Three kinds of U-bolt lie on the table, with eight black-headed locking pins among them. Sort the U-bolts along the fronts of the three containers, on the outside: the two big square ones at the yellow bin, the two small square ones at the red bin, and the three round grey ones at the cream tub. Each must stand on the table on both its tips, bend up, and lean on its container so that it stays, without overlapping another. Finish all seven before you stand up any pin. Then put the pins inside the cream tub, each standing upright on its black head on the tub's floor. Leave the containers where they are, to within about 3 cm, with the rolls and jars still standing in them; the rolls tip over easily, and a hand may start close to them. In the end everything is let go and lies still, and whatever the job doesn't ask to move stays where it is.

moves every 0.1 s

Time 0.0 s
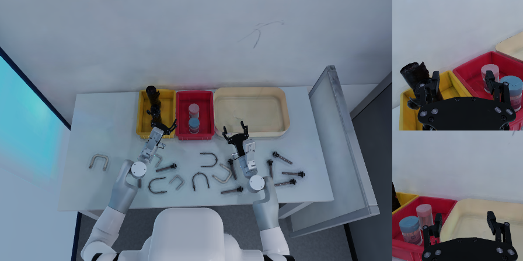C565 R533775386473493596596496527071e568782244 L463773397541496591589525461070e403780262

R496494502501499492500 L497499494
R493489503502498485500 L494497487
R488478505503498482500 L490496478
R485475506504498481500 L487495473
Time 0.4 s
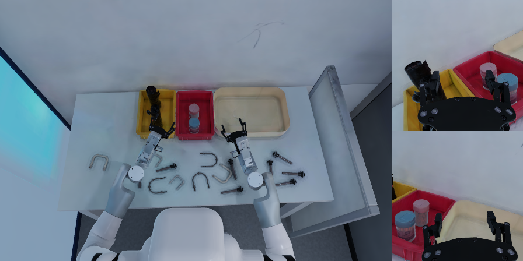C565 R530771388470498595593475529070e571781248 L460771391541495591589525461070e400780259

R482469506506497481460 L498499481500507496500
R482469505506497481460 L509502491501514492500
R480466505506496482460 L517506502499516492500
R479465504507496482478 L522507509497515492500
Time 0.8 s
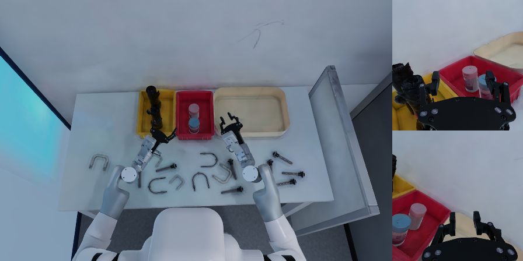C565 R523760390466500594581449530024e576778256 L466772387557491581581516444070e398778258

R487476503505498489489 L515503507498509495500
R487478502505498490500 L519504508496508495460
R484475502506498486500 L529505509493512494460
R487476501506498490500 L523503508495509496460
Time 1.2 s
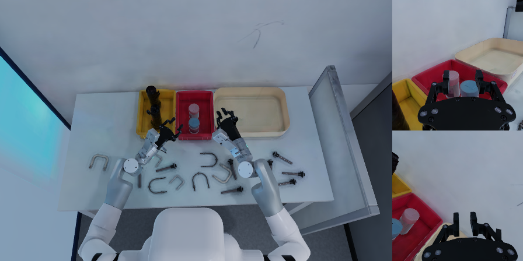C565 R517750391463499593570434527018e580775263 L475774390568492573573505432034e402779266

R487477500506497490500 L522502509494507497478
R486476500506497487500 L530505509491509496489
R488476500506498489500 L527501507494507497500
R488476499506497489500 L526502507493506498500
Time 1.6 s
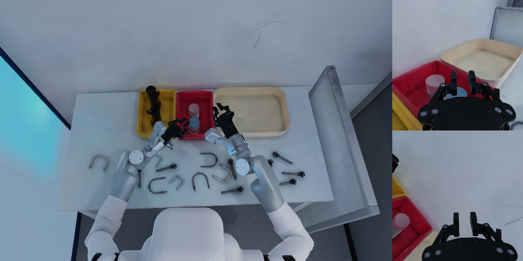C565 R512742391460499592558422524018e582771269 L485776392575496566566495425018e406778274

R486476498507497487500 L531505507490507499500
R490477499507498490500 L527501506493506499500
R489479497507497490500 L527501505494505501500
R488476496508496486500 L532505505491505502500
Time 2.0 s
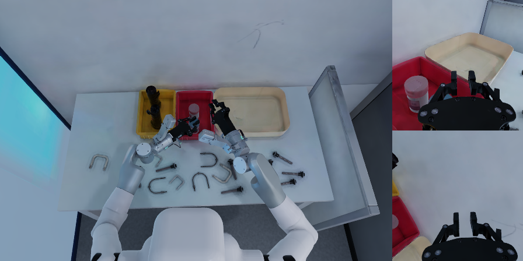C565 R508734390456497590543412518018e585766275 L497778394580504560559486421018e411777281

R490479497506497490500 L526501503493504501500
R491479496507497489500 L525502503493503503500
R490479495508496485500 L531506503491503505500
R493482496506497491500 L524501501495503503500
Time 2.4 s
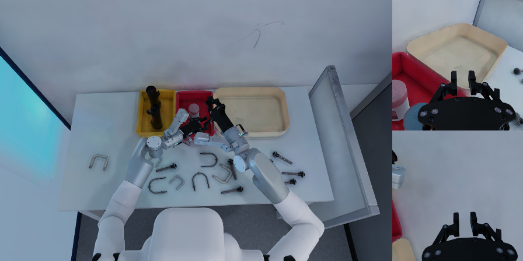C565 R504726388451497587526404511018e589760280 L508779395583514555556480420018e417775287

R494483495507496491500 L521502500496503505500
R492483493508495486500 L525509499493503508500
R493481492510495483500 L531505496493504509500
R493482491510494484500 L527506495494504510500
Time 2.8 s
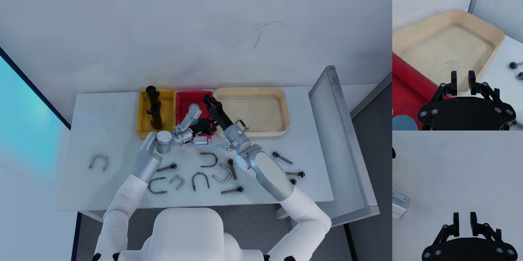C565 R501720386444498583507400502018e593754282 L517783394583528549555478419018e422772293

R494489490508494484500 L521508494495504511500
R496492490508494483500 L518509492495504512500
R497497489508493483500 L512510490496504512500
R499500489507494483500 L509509489497505512500
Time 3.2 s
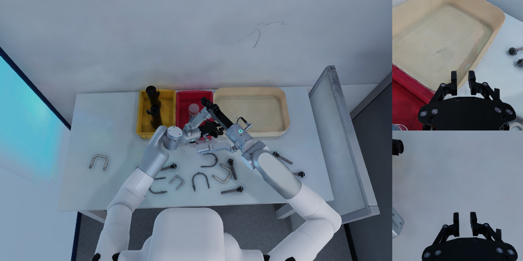C565 R499718381437503577483402491018e598747283 L523787390579545541554481418018e425767298

R501504488506494483500 L503511488496505514500
R501505487506493483500 L500510487496506514500
R503510488505493483500 L493511486497506514500
R504512488505493484500 L487513485496506515500
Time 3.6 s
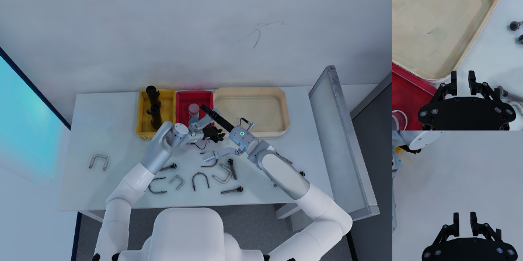C565 R500722376431514571461410480018e603740281 L522793383571563532550486415018e424762303

R505515487504493484500 L480514485496506515500e484480513
R506517487503494484500 L477513485496506514500e482478513
R506519488503494484500 L470515487495505514500
R506521488502494485500 L470515487494505513500
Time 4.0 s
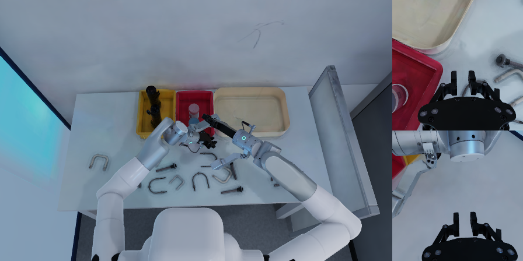C565 R502729371429527565444422472018e606736278 L512799377560578520545489411018e418755307

R504515492501496490500 L478510492497503509500
R504516493500497491500 L477512495497502508500
R504521492500496489500 L472516492495502509500
R504521493500496489500 L470515495496501509500
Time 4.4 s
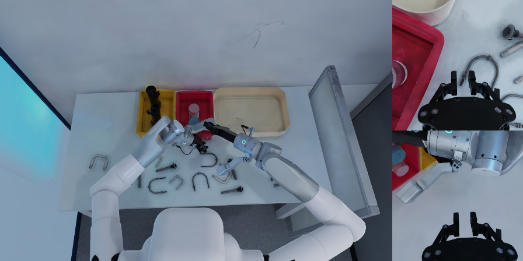C565 R503737367430538561435431469018e608734276 L502804373550585514543489411018e414751308

R505522493500496490500 L470514495496500508500
R505525493500496489500 L468516494495499508500
R505526493500496489500 L468515495495499507500e486486502
R505527493499496489500 L467514494495499507500e486485502
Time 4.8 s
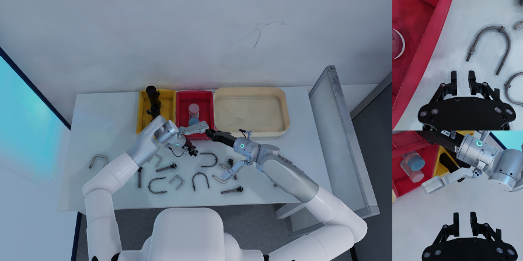C565 R505747364434549557427442465018e608734276 L490810370542591507545486412018e409747309

R506530493499496489500 L464513494495498509500
R505527495499496490500 L469511493495498508500
R506531495499496489500 L470508491495497508500
R507534495499495487500 L467507488494496510500
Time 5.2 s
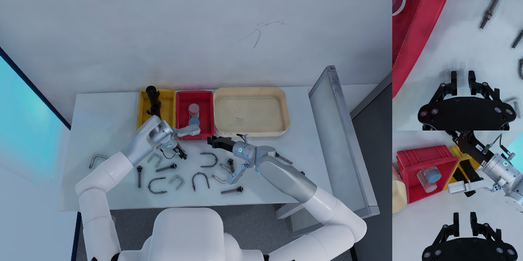C565 R508759362439559552421454460018e608734276 L478815367530595501550485415018e405742309

R505528495499496490500 L475504490495497508500
R505528497499496491500 L479499488495496510500
R507533496499495488500 L478496482494494513500
R505528496498496491500 L477495486495495513500e504444514
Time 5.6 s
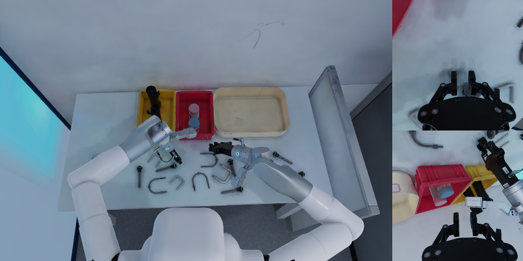C565 R510771360446569548417466455018e607735277 L471815360520598494557483420018e404728312

R504527498499495491500 L480488481495495515500e514439513
R506533499500493488500 L487482476496495517500
R504527498499494491500 L492484482497497513500
R504526500499493492500 L497486483500496511500e519462503
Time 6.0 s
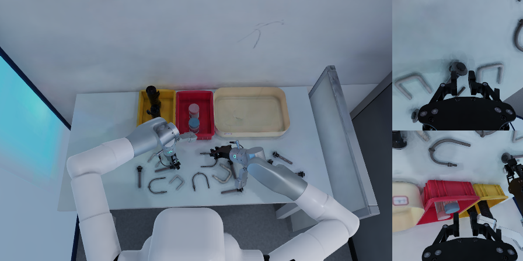C565 R512782360452576543418477448018e605737280 L468810352503599489566489426018e411708316

R506532503500490489500 L502486482502493510500e521460500
R505535505500488487500 L507484478502494509500
R504532507500487488500 L505484480503494509500
R503527510500486489500e491487521 L502490489502497506500
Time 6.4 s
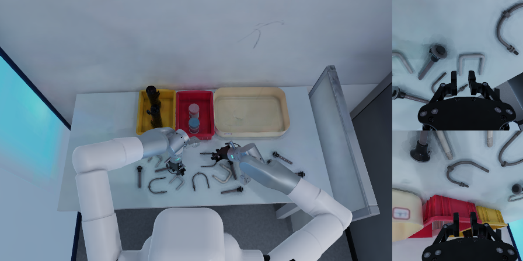C565 R514795361458584535426491433018e601738285 L471804343494599490573498432018e420694315

R503522510499487490500e491480523 L496496499501500504500e516481496
R504512510500491493500 L496500502
R503508510499492493500 L498499502
R503509509498491493500 L499499501
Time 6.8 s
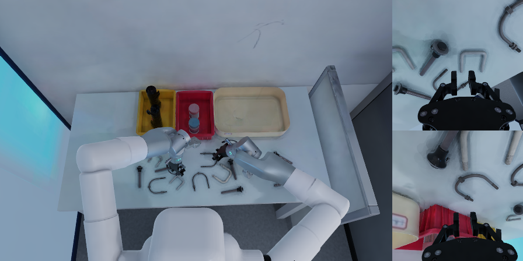C565 R515801364463589527437497423018e598732292 L470804343492599490574500432018e424689315

R502507509498491493500
R503504507499495495500e492480515 Le496502500
R501502507498496495500e489478517 Le495503501
R504502508496494492500 Le495504501
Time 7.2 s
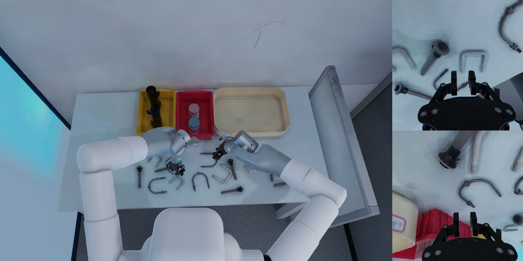C565 R515803366468592520444498417018e594725299 L470804343492599491574500432018e425689314

R503501509496493491500 Le495504501
R502500508498495493500 Le495504501
R501500507496495490500 Le494504501
R502501506493494485500e463469527 Le494505501
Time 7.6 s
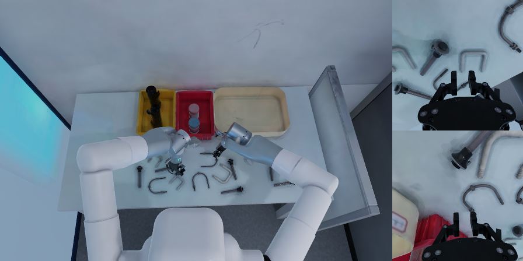C565 R516804368479597510451498413018e586719306 L470804343492599491574500432018e425689314

R499498507496497490500e472474519 Le494505501
R502496508500499496500 Le494505501
R504500503 Le494505501
Le494505501
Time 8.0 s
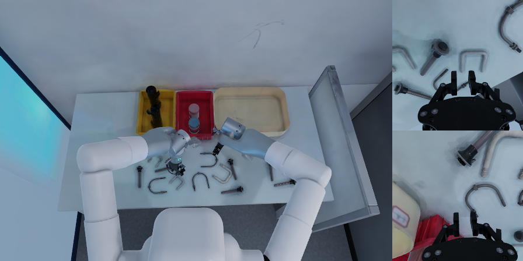C565 R516804369484598508453499412018e580714310 L470804343492599491574500432018e425689314

Le494505501
Le494505501
R496513499 L497514496
R492526496 L495528491
R491529492499501500500 L493530488e485527507
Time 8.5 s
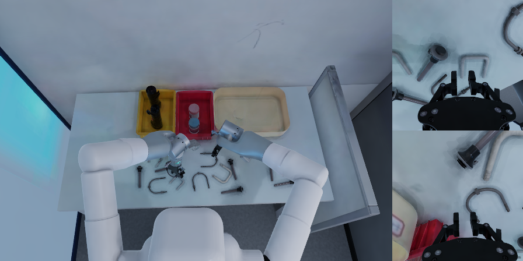C565 R515809369485598509452501412018e579716311 L469810341491599492574501432018e425692315

R494524495 L495524492e482529506
R496520499e490500505 L500521494
R497516500e490495505 L501516497
R501511502 L499512499
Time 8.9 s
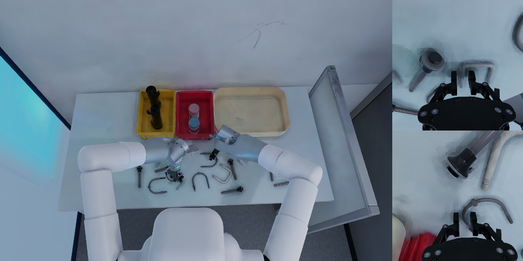C565 R513817369485598508452500412018e576718312 L468817339492599491574500432018e421700317

R500507502 L499508500e491514501
R499505499 L499506499e490514501
R499505499500500500492 L501504499500499499492
R499505499500500500492e496494502 L500505500500499499493
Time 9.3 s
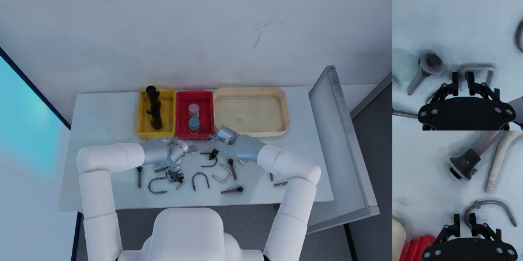C565 R513818369485598509452500413013e575719313 L468819339492599491574499432012e419703318

R499503499500500500485e496493502 L499505500500500500486
R501502498500499499489 L498504501501500501490
R501502498499499500493 L498503501501500501494
R500502498499500500493 L498503501501500500494
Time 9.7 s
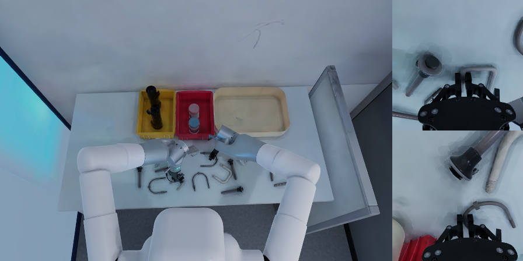C565 R513818369485598509452500412007e574717313 L469819339492599491574499432006e419704318

R501502499500500500493 L497503501500500500494
R500495498 L498497501
R500489498 L498491501
R500475500 L498477501
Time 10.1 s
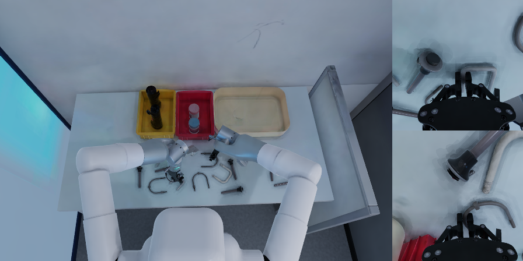C565 R513816368485599508452500412007e575716313 L468816339492599490574499432006e418702317

R499464502 L499466502
R498474503e501479500 L500476503
R497489503e498488501 L501491503
R500498502
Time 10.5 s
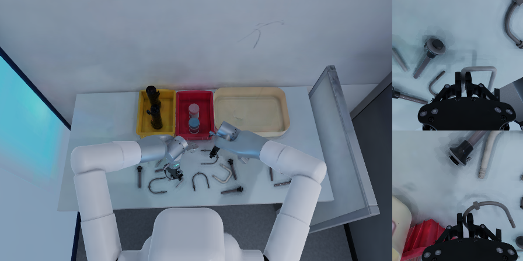C565 R513809369485598508452500412007e576710312 L468809339492599491574499432006e416697316

R500498501
R500498501
R500498501
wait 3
R500492500497505505493 L500499504501504493494
R501485500495509511493 L499498509502508486494
R503483502495511513493 L500500508500509483494
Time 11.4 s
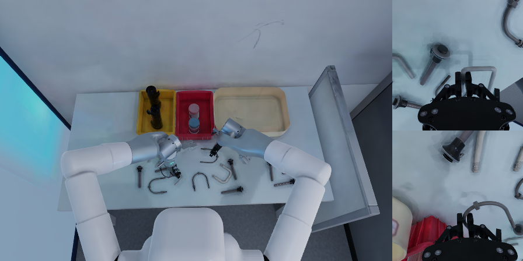C565 R513805368476597506446491416007e579710311 L468809342504600493567492426006e408701314

R504485501494512513493 L504503507500510483494e472514491
R503488499493512513493e516497491 L507504508500509485494e486504494
R505490499493513513493e515497491 L504503509500509488494
R508492500493513512493 L506502510500507491494
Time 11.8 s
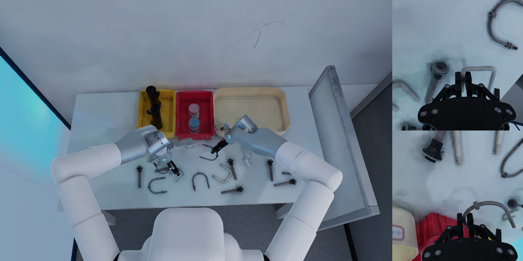C565 R514800368458591502436472429007e586710307 L471809346523597491553480418006e401705312

R509493500493513512493 L508503508500505493494
R507494499492513512493 L511503509501503495494
R506495499492513512493 L512504510501501496494
R507496499492513512493 L513504511502500497494
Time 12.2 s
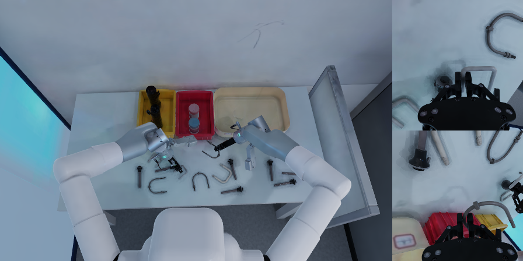C565 R516796367443582501431453445007e592712302 L475810350530595491549477416006e402707313

R508497499492513511493 L514503511503499498494
R508497499491513511493e511503490 L515502511503498498494
R508496499491513511493e510502491 L516502511503498497494
R510498499491513510493 L516501512504498497494
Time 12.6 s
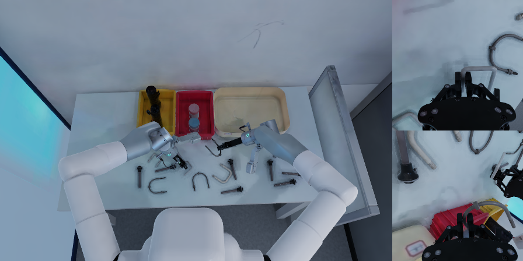C565 R519794367431572503432436465007e596715298 L481811355533594497550479416006e405709314

R510498500491513511493 L515501512504497498494
R510499499491513511493 L514501511504497498494
R510498499491513511493 L514501511504497497494
R510498499491513511493 L513500511503497497494
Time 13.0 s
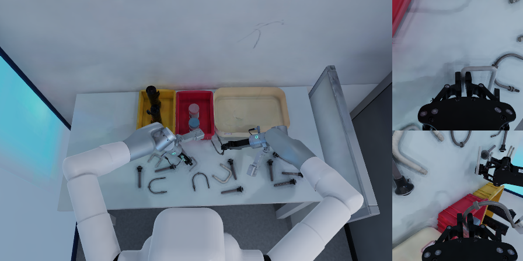C565 R522793366422562508437424483007e600717294 L486811359536593503553482417006e406711315

R509499499490513511493 L512500511503496497494
R510499499490512511493 L512499512504496496494
R510499499491512511493 L511500511504497496494
R511499500491513511493 L509499510503497496494
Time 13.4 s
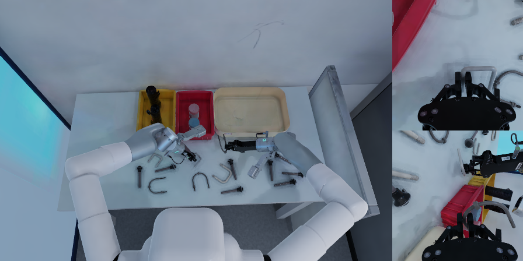C565 R526791367414548516452413507007e604720289 L491811364541591511557484420006e407713315

R510500499490512510493 L508499510503496496494
R509500498490512510493 L508499510504496496494
R510500498490512511493 L506500510504496496494
R511501498490511511493 L506500508503496496494
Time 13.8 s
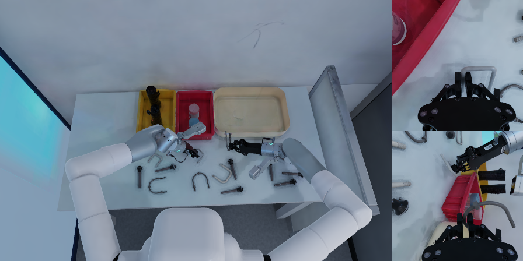C565 R530789367411537526469408526007e606721285 L493810369545587519561485422006e406715315

R510501498490511511493 L505500507503496496494
R510501499490512511493 L505499507503496496494
R511501499490512511493 L503500506503495496494
R511501498490511511493 L503500506504495495494
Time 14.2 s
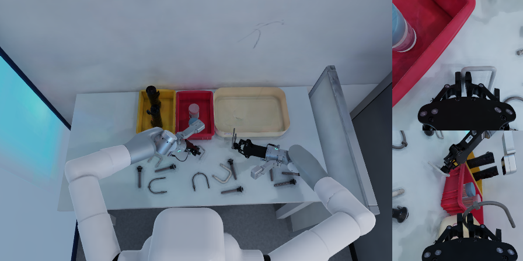C565 R534788368411526537491409541007e608723281 L495809373548583526566485426006e405717314

R511501499490511511493 L502500505504496495494
R510502499490512511493 L501500505504496496494
R510502499490512511493 L500499505504495496494
R510502498490511511493 L500500503504495496494
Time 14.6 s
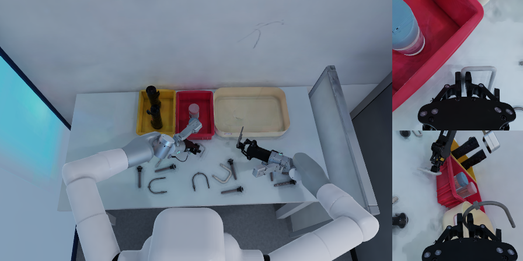C565 R539787368415517549514416553007e610723277 L495809376551578535570486430006e402720313

R511502499490511511493 L499500503504495496494
R511502499490511511493 L499500502504495495494
R511502499490511512493 L498500503505495495494
R511502500490511512493 L497500501505495496494
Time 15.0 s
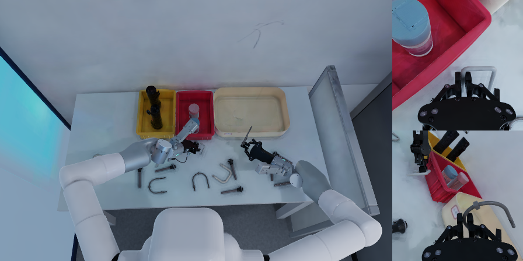C565 R544787369422510561537428559007e612724274 L494809378553572545574486435006e399723311

R511503500490511511493 L497500500505495496494
R511503500490511511493 L496500500505495496494
R510502500490510512493 L495500500505495497494
R510502500490510512493 L495500499505495497494
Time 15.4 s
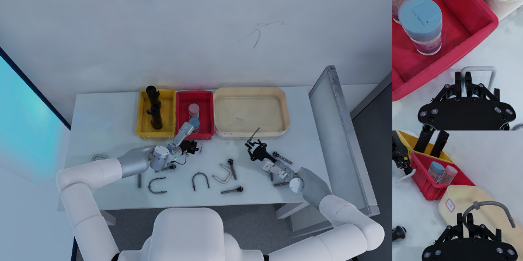C565 R549787371431507572558445560007e613724271 L492808379552566554579487440006e395726309

R511502500490511512493 L495500498505495497494e491512492
R511503500490511511493 L494500497505495497494e491513492
R510503500490510511493 L494499497505494496494
R510503500491510512493 L494498497505494497494
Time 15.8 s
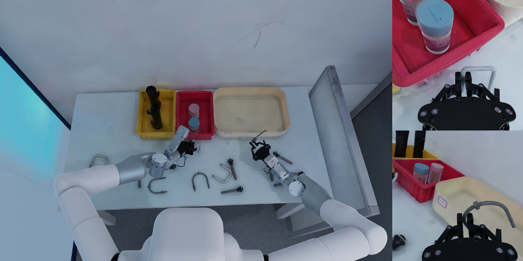C565 R554787372442506582575464556007e614723269 L489807379550559564583488446006e392730306

R511503500491511512493 L494498496505494498494
R511504500490511512493 L494497496506494498494
R511503501490511512493 L493498495506494498494
R510503501491510512493 L493499494505494498494
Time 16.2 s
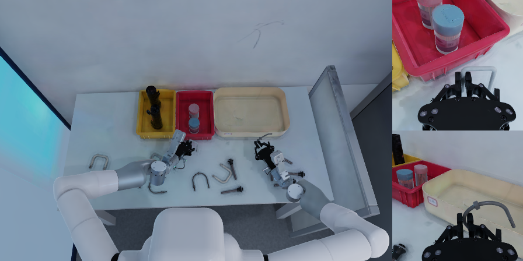C565 R559788373456509589588485545007e614723266 L486805379545551573588490453006e391732304

R510502501491510512493 L493499494505494499494
R510503502491510512493 L493498494506493499494
R510502502491510512493 L493498494506493499494
R510503502491510512493 L493498493505493500494
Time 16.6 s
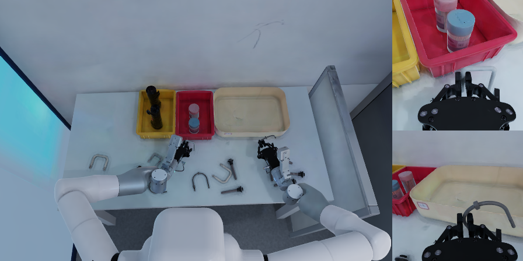C565 R564789374468514594595506531007e615722265 L481803378536543582593493463006e391735303

R510503502491510512493 L494498494505492500494
R509503503491510512493 L496498494505492500494
R509503503491510512493 L496499493505492500494
R508503504491510512493 L496499494505492500494
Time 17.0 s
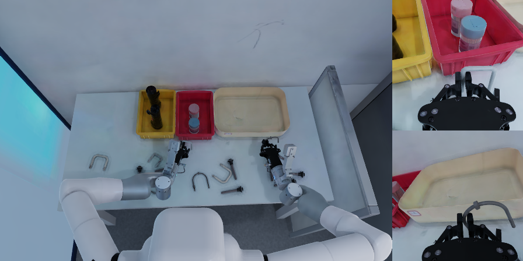C565 R569791375480522595595526514007e615721263 L478802377525536590597495475006e393739304

R508503504491510512493 L497500495504491500494
R506504505492509511493e500503497 L497502497504490501494
R505504506493508509493e500504498 L498503499504491501494e513519500
R504505503494506507493 L500502500502494501494e509518497
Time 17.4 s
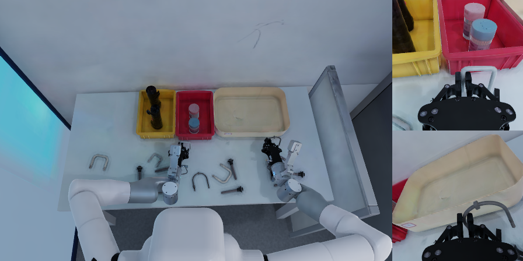C565 R573793377488531594591541498007e615722263 L476802376512532594599498488006e398744305

R501505502495504505493 L500504500501494500494
R500506503496503505493 L500503502502494500494
R500505505496503505493 L501504502501494501494
R502505505496504505493 L500503502501493501494
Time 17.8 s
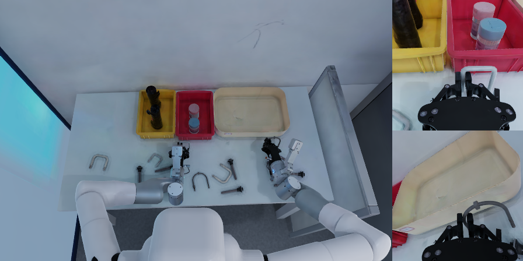C565 R573796378491536593588547491007e615722264 L475803377502530595600500498006e402748305

R502503505497503504493 L501502502501495501494e509516495
R500501503 L502502500e502513494
L500502499
hold
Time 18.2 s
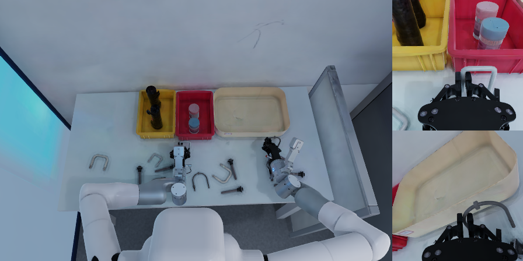C565 R574796379492538592587549488007e615723265 L475804377499530595600500501006e404752304

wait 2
R500508505 L501508507
R500516509 L501516514
R500518510 L500517514
R500516510 L500513512e506513494
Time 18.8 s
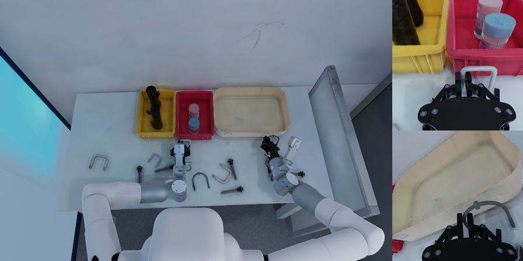C565 R573801383491537592586549488007e613725269 L475809382499529596600501501006e406754303

R501511509 L501508510e504513493
R501507508 L500507507
R501505504 L501504504
R500504501 L501503501
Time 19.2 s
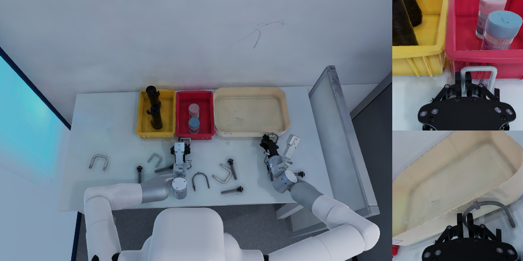C565 R574803385491537592587549488007e612727271 L475811384499529596600501501006e407757302

R500504499499501500514 L501502500501500499514
R500502499500501500509 L501501500501500499510e501505496
R500501499500500500506 L502501499500500500507
R499502498 L501502499
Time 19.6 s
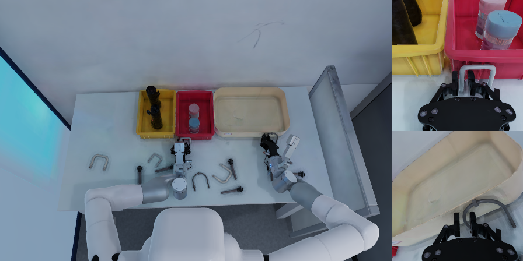C565 R574803386492537592586549488016e612727271 L475811385499529596600500501015e407758301

R500502498
hold
R500499494 L501498495
R500496489 L501497489
R502491485 L501492484
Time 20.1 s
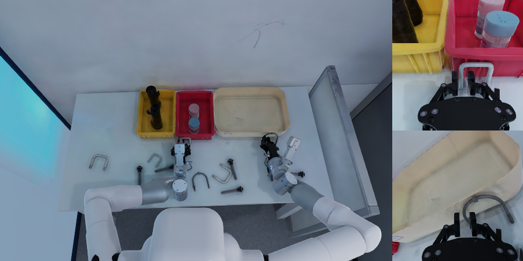C565 R574802382492538592586549488016e613726269 L476810382498529596600500502015e406758300

R502486482 L501489481
R502474482 L501477481e487505488
R501465483 L501467482e485505486
R501475492 L500479489
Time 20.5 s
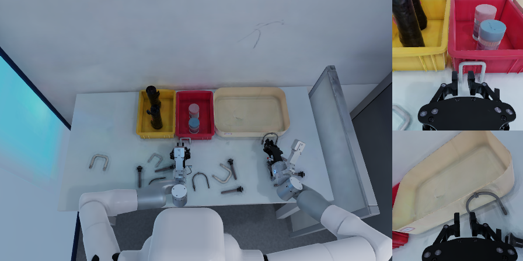C565 R575793376492538592586549487016e616721261 L476801375499529596600500501015e402758297

R500489499 L501492496
hold
hold
hold
R492504502500496499500 L501503502499508502509
